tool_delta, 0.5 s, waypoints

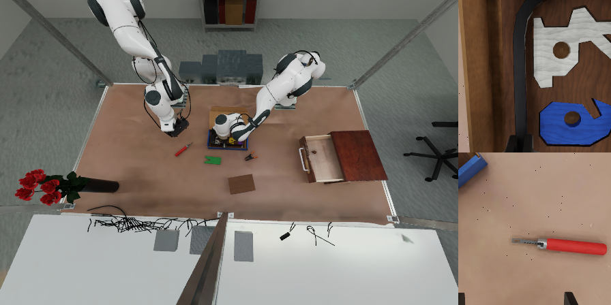R -347 842 427, 0 100 0, -67 0 -75, 81. L -45 1022 404, 0 100 -4, 6 4 100, 9. Camera 1063, -1 95 31, 100 1 0

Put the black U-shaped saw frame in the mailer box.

R500500500500500500499 L497502509501501500491
